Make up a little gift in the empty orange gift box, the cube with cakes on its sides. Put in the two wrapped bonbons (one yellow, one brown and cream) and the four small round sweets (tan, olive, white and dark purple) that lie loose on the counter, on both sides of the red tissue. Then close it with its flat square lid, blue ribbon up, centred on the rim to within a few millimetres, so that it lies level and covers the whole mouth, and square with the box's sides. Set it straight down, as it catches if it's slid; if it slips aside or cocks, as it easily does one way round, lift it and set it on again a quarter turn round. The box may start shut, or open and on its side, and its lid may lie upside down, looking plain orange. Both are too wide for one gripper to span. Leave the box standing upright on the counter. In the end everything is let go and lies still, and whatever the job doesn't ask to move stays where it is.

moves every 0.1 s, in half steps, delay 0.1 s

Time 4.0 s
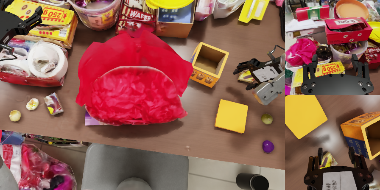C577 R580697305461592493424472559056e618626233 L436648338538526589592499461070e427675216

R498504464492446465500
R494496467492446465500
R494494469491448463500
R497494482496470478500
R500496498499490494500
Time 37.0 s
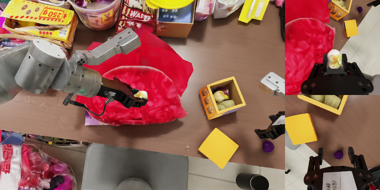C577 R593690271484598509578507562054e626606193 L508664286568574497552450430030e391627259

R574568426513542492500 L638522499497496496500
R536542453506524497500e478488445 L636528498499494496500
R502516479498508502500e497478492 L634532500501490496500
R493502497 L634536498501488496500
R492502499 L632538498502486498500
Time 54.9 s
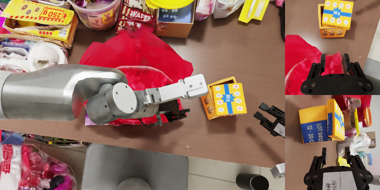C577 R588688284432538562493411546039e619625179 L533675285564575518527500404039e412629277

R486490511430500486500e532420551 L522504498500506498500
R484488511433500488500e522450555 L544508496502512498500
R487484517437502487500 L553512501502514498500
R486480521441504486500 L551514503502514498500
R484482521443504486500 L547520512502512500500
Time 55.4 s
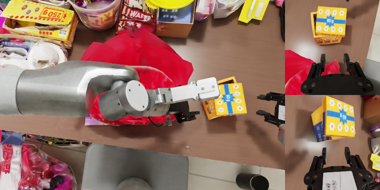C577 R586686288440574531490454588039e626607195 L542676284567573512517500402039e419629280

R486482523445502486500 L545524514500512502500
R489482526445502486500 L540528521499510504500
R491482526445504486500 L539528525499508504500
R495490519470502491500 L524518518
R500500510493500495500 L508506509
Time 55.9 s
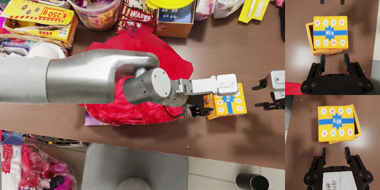C577 R583683292448586497491498600039e626597219 L551682288566575506509499400039e428628284

R502504498
hold
hold
R498526498 L501524504
R496552499 L503548506
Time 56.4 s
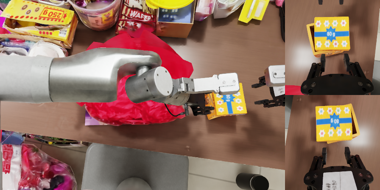C577 R583684293449586496491499600039e625597223 L552683289566575506509500400039e429628284

R495548495 L504548501
R493530493 L508532499
R489516498 L512516500
R487512496 L512512500
R485508497 L514506499
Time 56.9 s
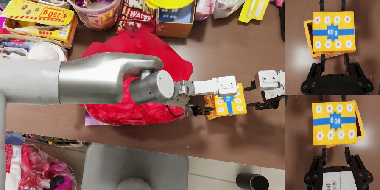C577 R581691293449586496491500600039e624597225 L554691290566575506509500400039e431630284

R485504497e496488509 L514500499
R489502498e497488507 L508500501
R491498497 L506498501
R491498497 L506496501
R492498499 L506496501
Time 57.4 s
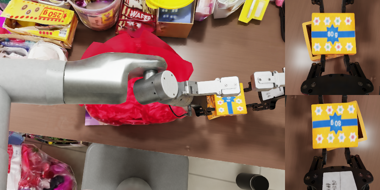C577 R580692293450587496492500600039e624596227 L555692289565576506509500400039e433631284

R490498500 L506496501
R490496500 L506496499
R491496497 L506496499
R491498497 L506496501
R489498498 L506496501
R490498500 L506496499
R490498500 L506496499
R489498498 L504496501
R491498497 L504496501
R489488498 L506488499
R490480500 L506480499
R489480508501490504500 L506476501502494498500
R489480516500484502500 L505474505501486496500
R487490521498480500500 L507482505499480496500
R488498523498476502500 L507490505497478496500
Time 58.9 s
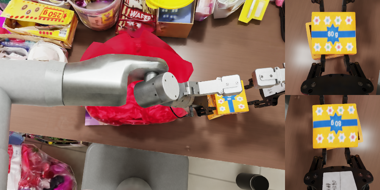C577 R580689295451587491482500598039e622595231 L554689290564576512518500402039e433633283

R488502523498476500500 L507494503499478496500
R487502521498478500500 L507494503499478496500
R490502512498486500500 L508492501499486496500
R492502503 L508490501e503516491
R492500499 L506490501
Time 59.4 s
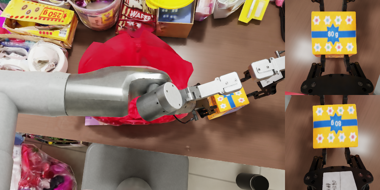C577 R579689299453587483468502595039e618595240 L555690291562576520532499405039e434639280

R492500499 L506490501
R492500499 L506490501
R492498499 L506490501
R492498499 L507490503
R492498499 L507490503
R492498499 L507490503
R492498499 L507490503
R492498499 L507490503
R492498499 L507490503
R492498499 L507490503
R494504501499500508500 L507492503498500502500
R494512501496500513500 L509494504497500507500
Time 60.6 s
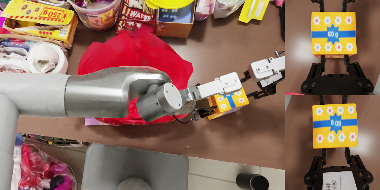C577 R578690299452586482468502595039e618596241 L554690290561577519532498405039e435640280

R494516501497500509500 L509498506
R492516501 L507504505
R492508501 L507502503
R492502499 L507498503
R492500499 L507494503
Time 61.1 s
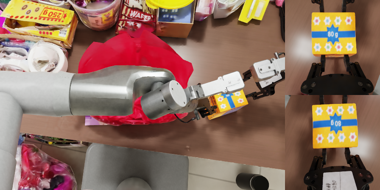C577 R579693299449584482468502595039e618600241 L555691291559579518532498405039e436640280

R492500499 L507494503
R492500499 L507494503
R492500499 L504494501
R491500497 L504494501
R491500497 L507494503
R492500499 L507494503
R492500499 L506494501
R491500497 L506494501
R491498497 L506494501
R491498497 L505494503
R496500499 L502494502
R500500500 L498494500
R506496501 L494492499
R511492504 L489490498
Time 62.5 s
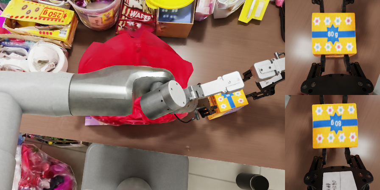C577 R579693299448584481468502595039e619600240 L555691290560578518532498405039e436639280

R514458508500516500516 L486456492500500500517
R516426509500530500516 L488424488500500500517
R516408511502534502510 L494404489502500498511
R514406512504534501500e521464437 L492406489e496452523
R508442509504520501500e510474464 L497442494e495460519
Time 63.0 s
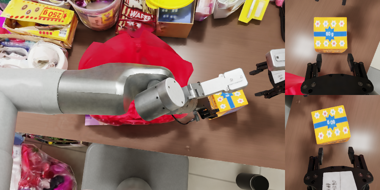C577 R583676301445583493491503600054e622596232 L551675287559579517532496405054e434636282

R503480504 L499478506
hold
hold
hold
hold
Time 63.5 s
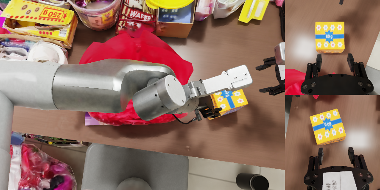C577 R584674301445583495493501600054e623593229 L551672287560578518532498405054e434632283

hold
hold
hold
hold
hold
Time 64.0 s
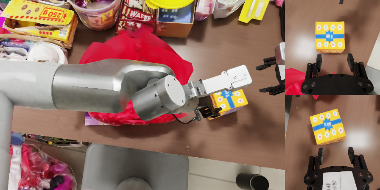C577 R583674301445583495494501600054e623593229 L551672287560578518532498405054e434632283

hold
hold
hold
hold
hold
